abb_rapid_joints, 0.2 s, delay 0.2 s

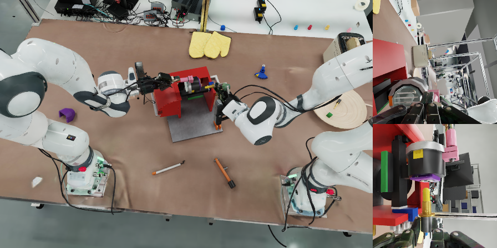R joints -40 28 101 -154 -139 113 50, 350 -73 248, 85 47 -26, 25 9 96, 18. L joints -13 -11 -25 -162 -145 112 79, 349 115 283, 36 -93 -2, -11 -6 99, 0. Camera -283 28 1110, 44 3 -90, 9 -100 1
T_ROB_R: MoveAbsJ [-40.1,28.5,101.3,-154.3,-139.2,112.6,49.9], vmax, fine, tool0;
T_ROB_R: g_MoveTo 18.0;
T_ROB_L: MoveAbsJ [-12.6,-10.9,-24.7,-161.9,-144.9,111.9,79.3], vmax, fine, tool0;
T_ROB_L: g_MoveTo 0.0;

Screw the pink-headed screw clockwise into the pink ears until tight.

T_ROB_R: g_MoveTo 0.0;
T_ROB_L: MoveAbsJ [-11.0,-6.4,-27.0,-158.5,-143.5,109.6,138.9], vmax, fine, tool0;
T_ROB_L: g_MoveTo 0.1;
